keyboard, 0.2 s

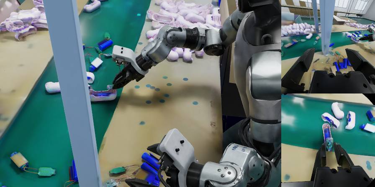R -75 676 937, -73 69 1, 3 1 100, 19. L 3 554 503, -83 27 50, 49 -9 87, 82. Camera 721, 0 60 80, 100 0 0

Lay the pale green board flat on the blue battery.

R> a5 f2 s2 q3 x7
